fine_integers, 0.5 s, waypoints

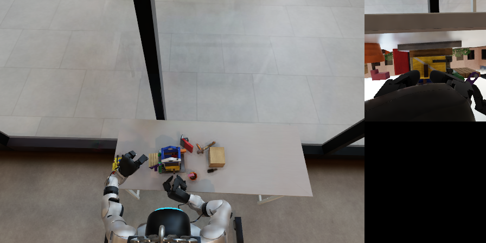R 268 -9 61, 96 8 -26, -6 100 6, 17, tips -20 76 127, -19 98 122, -51 43 53. L 342 134 103, 55 -61 -57, 17 -58 79, 25, tips 20 65 126, 15 92 124, 47 33 51. Camera 31 -30 1110, 45 -1 -89, 0 -100 2
26827,-947,6117,-168,18334,1000,1688,-1966,7615,12741,-1947,9796,12168,-5069,4271,5324,34236,13413,10318,21706,5134,5608,2502,1958,6494,12574,1537,9180,12412,4716,3316,5075

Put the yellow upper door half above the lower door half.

25465,-12084,12800,6188,19157,1393,2290,-1957,7702,12715,-1948,9798,12169,-5068,4272,5321,34226,13390,10302,21709,5128,5585,2945,1955,6530,12567,1532,9165,12407,4716,3316,5073
